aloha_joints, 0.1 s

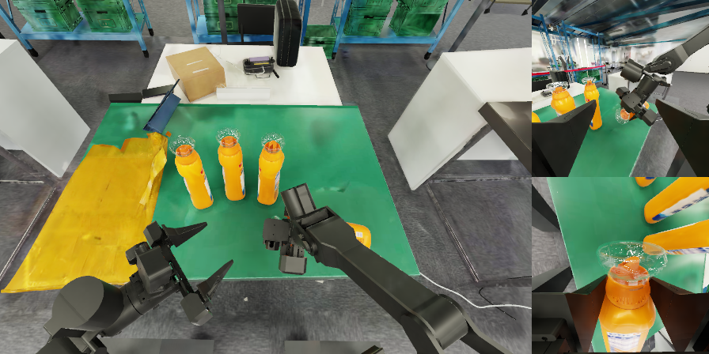R joints 25 88 48 -25 2 -62, 312 -112 155, 41 16 -90, 91 -10 40, 50. L joints -33 36 13 21 18 0, 212 48 327, 63 -78 -2, -78 -63 1, 86. Camera 68 -34 762, 57 -2 -82, 1 -100 3
[-0.579, 0.630, 0.233, 0.372, 0.313, -0.001, 1.00, 0.432, 1.532, 0.840, -0.428, 0.028, -1.076, 0.58]

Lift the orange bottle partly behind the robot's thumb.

[-0.579, 0.630, 0.233, 0.372, 0.313, -0.001, 1.00, 0.375, 1.395, 0.882, -0.378, -0.066, -0.839, 0.11]
